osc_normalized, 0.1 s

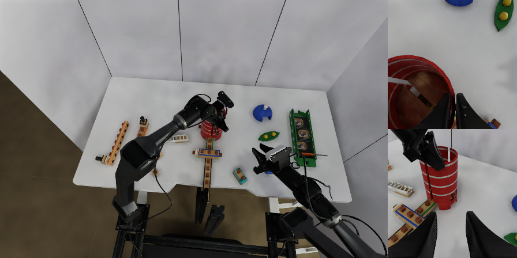R 219 -165 226, 77 52 -37, 56 -83 0, 27. L 363 -32 174, 32 -40 -86, -78 -62 0, 5. Camera -149 49 993, 49 3 -87, 7 -100 1

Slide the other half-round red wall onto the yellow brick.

[0.000, 0.000, 0.000, 0.000, 0.000, 0.000, 0.44, -0.002, 0.015, 0.000, 0.000, 0.000, 0.000, 1.00]
